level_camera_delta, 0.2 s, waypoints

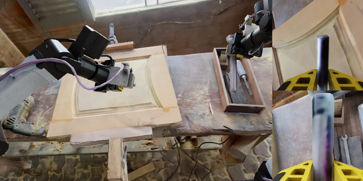R 336 482 522, -13 86 49, 94 27 -21, 22. L -96 442 372, 52 82 25, -23 41 -88, 12. Camera 666, -9 79 60, 99 11 0

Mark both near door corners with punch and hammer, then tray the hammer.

R535529514490502482478 L470550514498500524488
